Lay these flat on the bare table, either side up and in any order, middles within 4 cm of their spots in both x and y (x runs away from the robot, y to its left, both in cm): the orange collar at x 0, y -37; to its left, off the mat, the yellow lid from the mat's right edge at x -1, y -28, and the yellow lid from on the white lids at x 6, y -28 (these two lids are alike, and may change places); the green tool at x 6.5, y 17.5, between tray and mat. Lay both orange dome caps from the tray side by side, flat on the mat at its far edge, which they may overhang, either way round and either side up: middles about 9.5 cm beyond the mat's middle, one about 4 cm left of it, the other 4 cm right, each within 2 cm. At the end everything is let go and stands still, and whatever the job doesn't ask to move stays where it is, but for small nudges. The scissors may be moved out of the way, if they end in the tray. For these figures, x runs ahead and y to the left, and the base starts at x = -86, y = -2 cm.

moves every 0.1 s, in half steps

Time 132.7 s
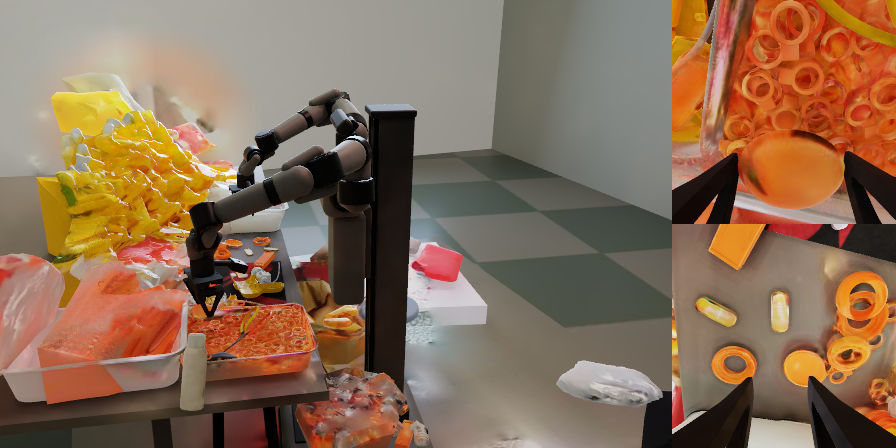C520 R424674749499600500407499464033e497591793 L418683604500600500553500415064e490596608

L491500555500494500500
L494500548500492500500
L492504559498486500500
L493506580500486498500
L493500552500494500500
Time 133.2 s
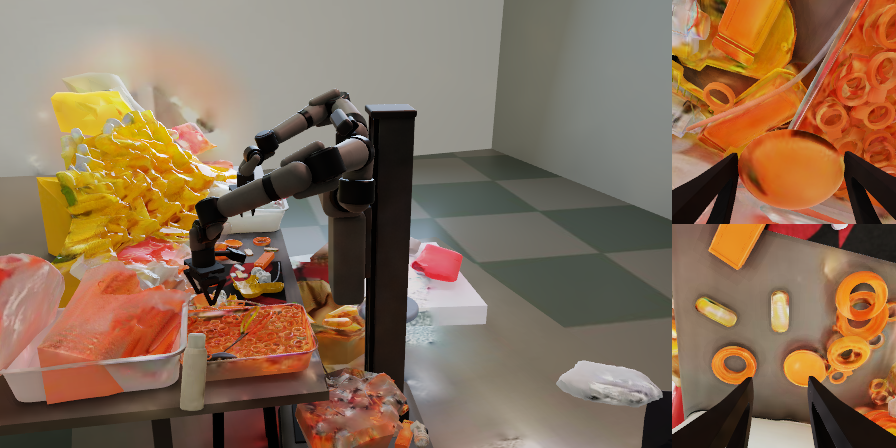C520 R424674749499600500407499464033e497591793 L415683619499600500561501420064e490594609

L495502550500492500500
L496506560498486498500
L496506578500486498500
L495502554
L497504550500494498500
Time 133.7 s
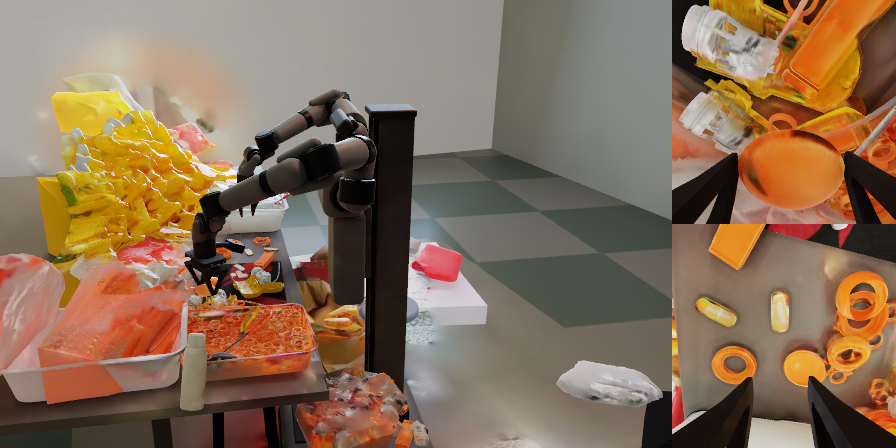C520 R424674749499600500407499464033e497591793 L413684632499600500568501427064e488592611

L496508560498488498500
L495508582500486498500
L498506562500494498500
L497504552500492498500
L494504562498486500500
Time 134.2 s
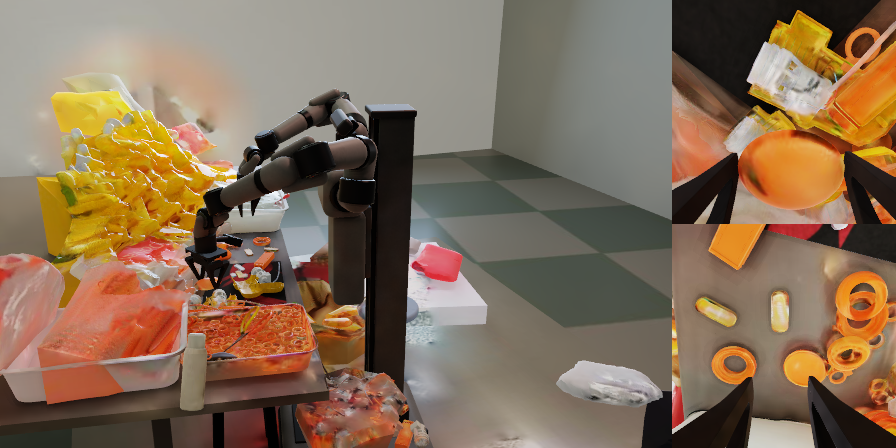C520 R424674749499600500407499464033e497591793 L412685645500600500577500436064e484592614

L495506582500486500500
L500504561
L495502552500494500500
L490502561500488500500
L493504586500488498500
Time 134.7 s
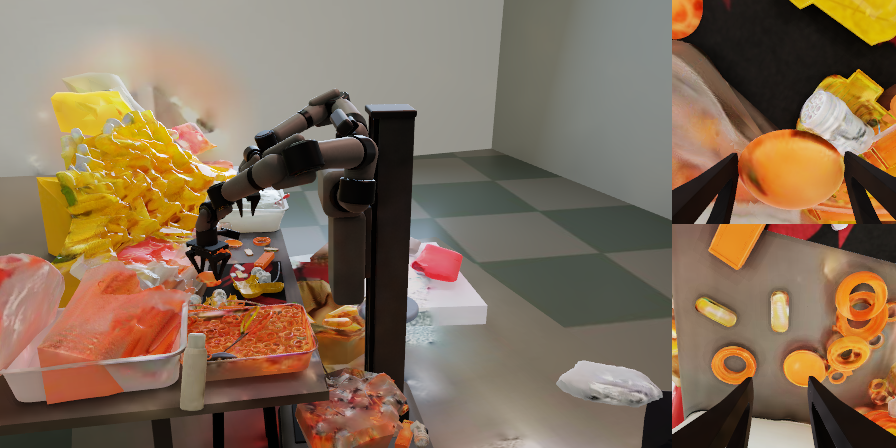C520 R424674749499600500407499464033e497591793 L409686660499600500583500444064e477592618

L500502563e470510512
L501520551500494498500e466518510
L497532550500488500500
L498528544500492500500
L499532534
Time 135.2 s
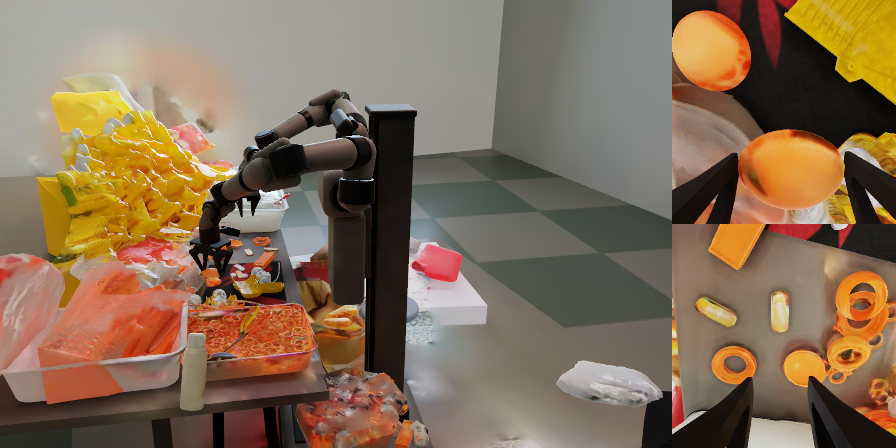C520 R424674749499600500407499464033e497591793 L409690672501600499586499449064e469595622

L498540514
L499546506
L503540504
L500526502
L498522502
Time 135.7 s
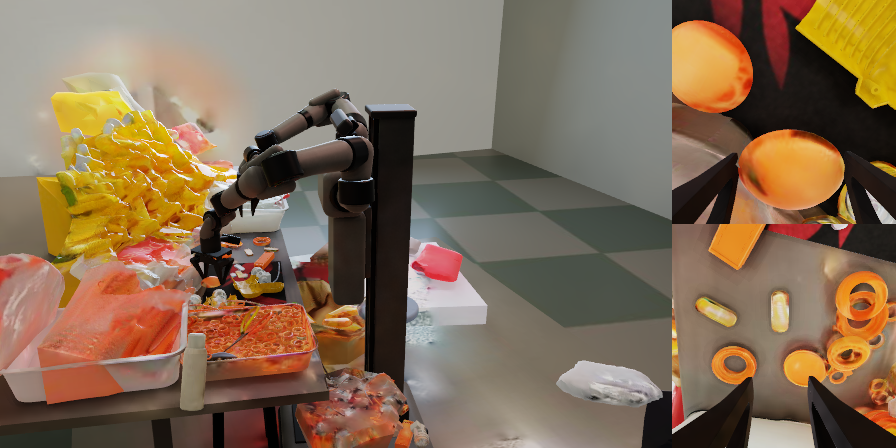C520 R424674749499600500407499464033e497591793 L409697673501600500587499450064e465599622

L498522500
L502522500
L502518500
L498516502
L498516500
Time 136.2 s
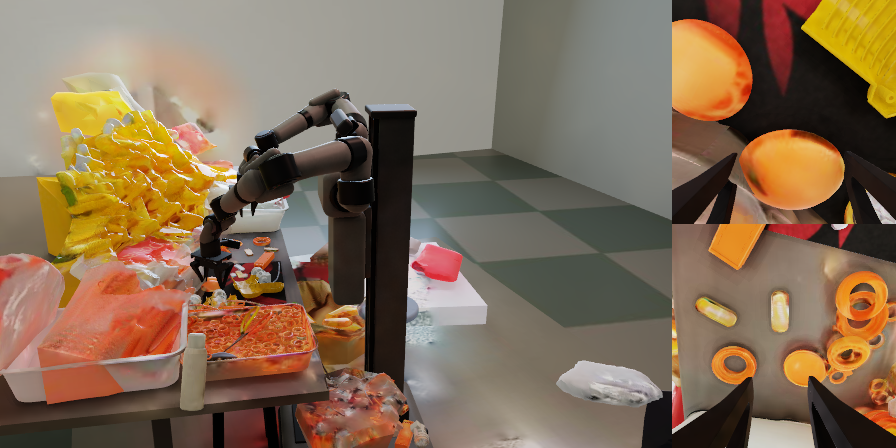C520 R424674749499600500407499464033e497591793 L409701674501600500587499450064e464601622

L500518500
L502516500
L502512500
L500508500
L498506500
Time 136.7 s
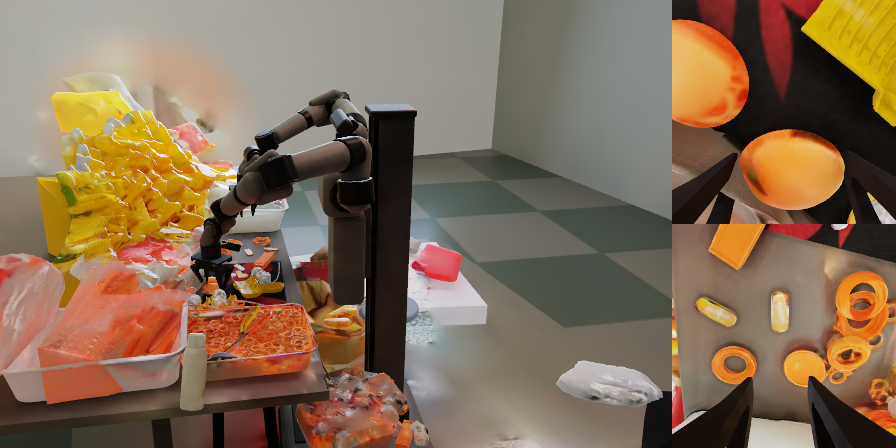C520 R424674749499600500407499464033e497591793 L409703674501600500587499450064e463602623

L498506500
L500504500
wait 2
L500504500
L500504500
hold
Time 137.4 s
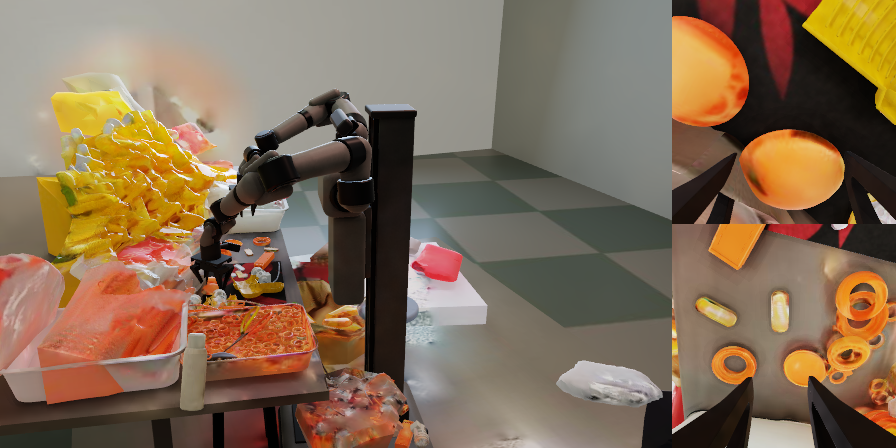C520 R424674749499600500407499464033e497591793 L409703673501600500587500450064e463602623

hold
hold
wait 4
L502502498
L503506496
L503508496
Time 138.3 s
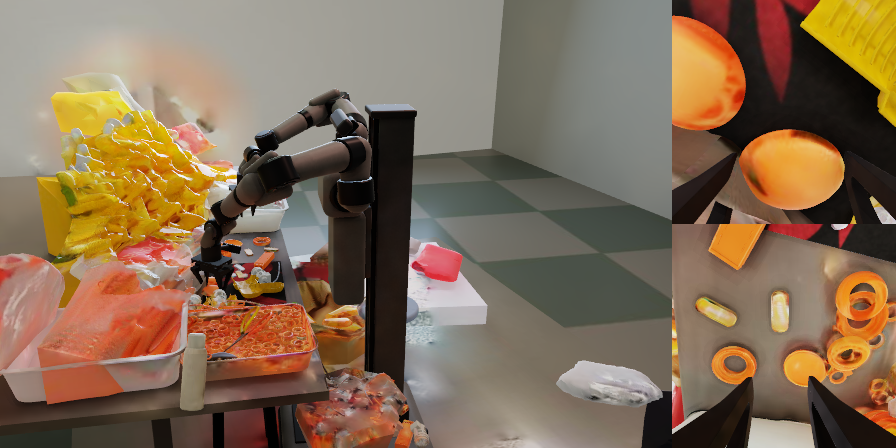C520 R424674749499600500407499464033e497591793 L409704673500600500587500450064e463603623

L501508496
L500504498500500500514
L498500500500500500513
L498498500500500500509
hold
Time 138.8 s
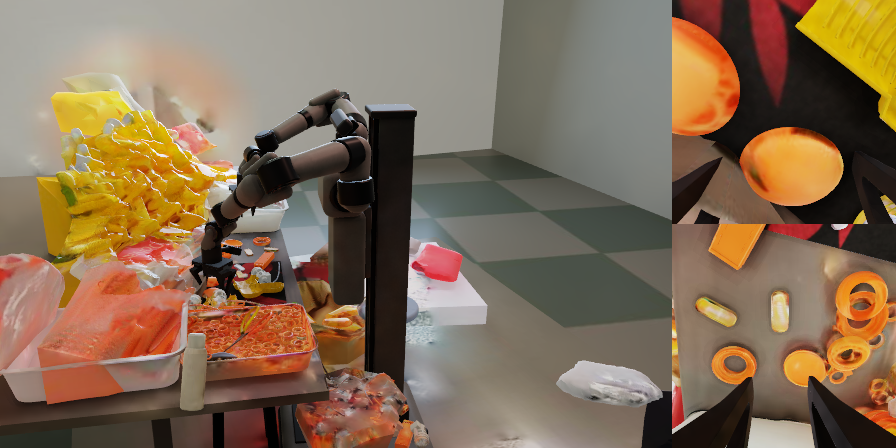C520 R424674749499600500407499464033e497591793 L409705673500600500586500450076e463603622

L498492500
L498486500
L498460500
L500436500
L498410500
L496400499
L498398498
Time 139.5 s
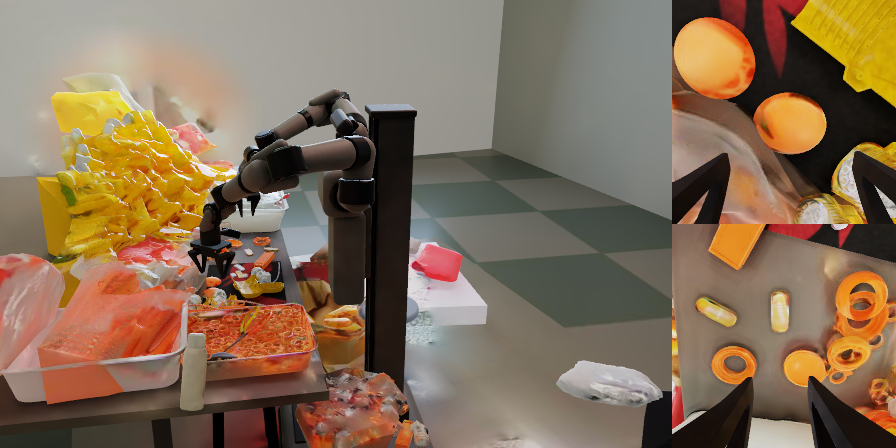C520 R424674749499600500407499464033e497591793 L409690673500600500586500450076e469595622

L500400500
L502414500
L502428500
L504460501e517490490
L504480503e507498491
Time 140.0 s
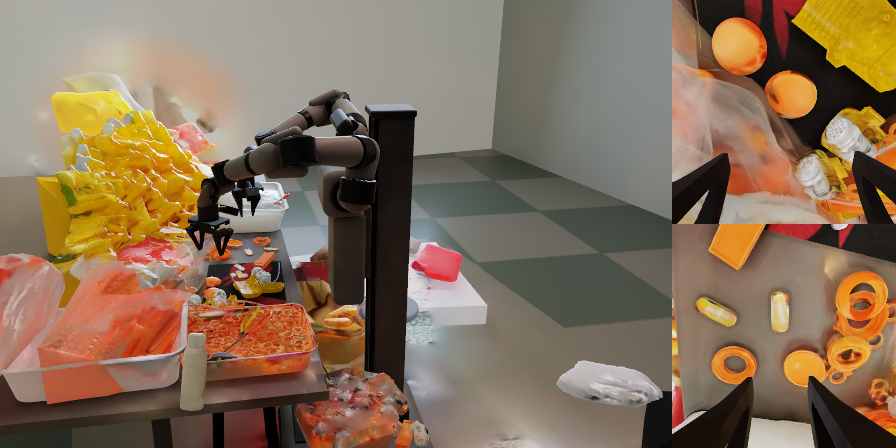C520 R424674749499600500407499464033e497591793 L409674673499600500586501449076e475589621

L504494501
L504498497
L503496496
L503496496
L503496496
L503496496
L503496496
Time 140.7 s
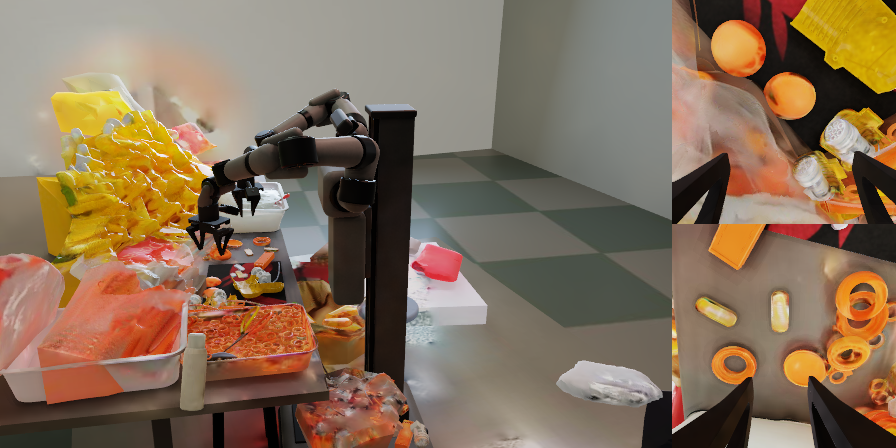C520 R424674749499600500407499464033e497591793 L409674673500600500586500450076e475589621

L502496498
L502496500
L500496502
hold
L500496502
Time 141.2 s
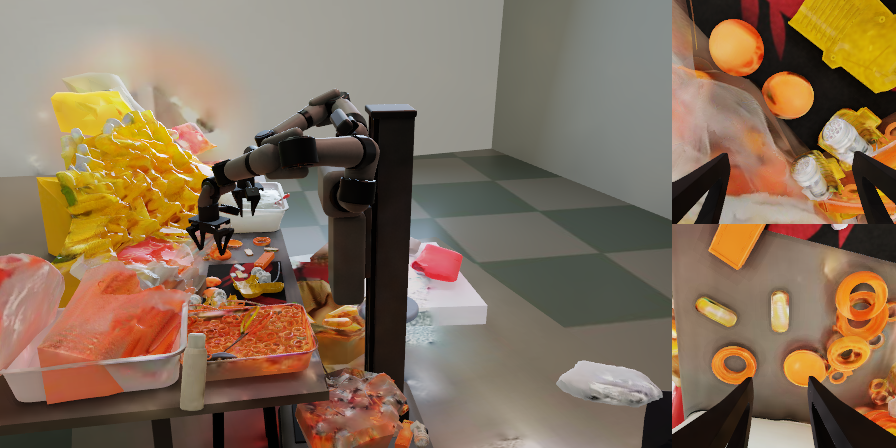C520 R424674749499600500407499464033e497591793 L409674673500600500586500450076e475589621

hold
hold
hold
hold
hold
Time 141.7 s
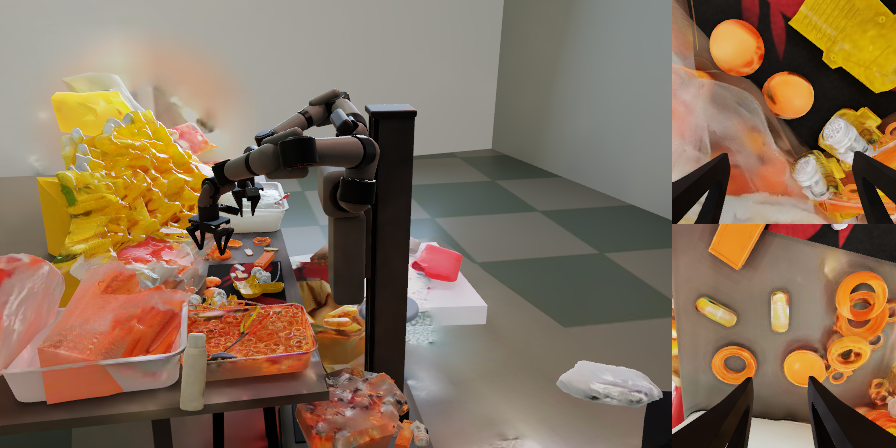C520 R424674749499600500407499464033e497591793 L409674673500600500586500450076e475589621

hold
hold
hold
hold
hold
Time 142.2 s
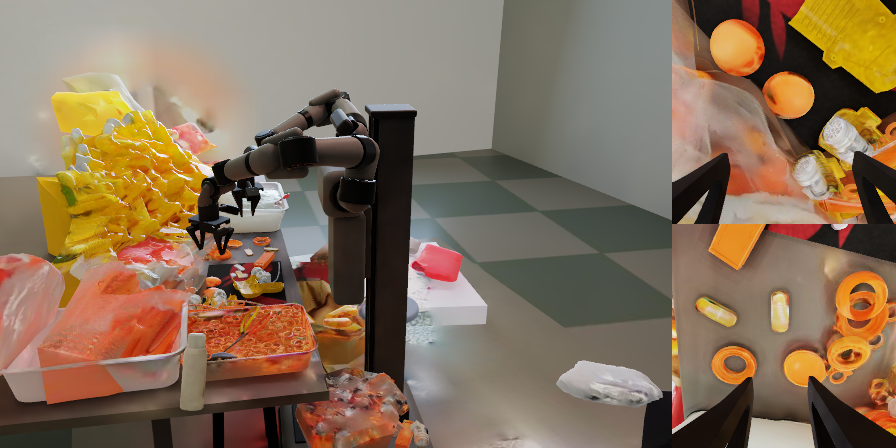C520 R424674749499600500407499464033e497591793 L409674673500600500586500450076e475589621

done
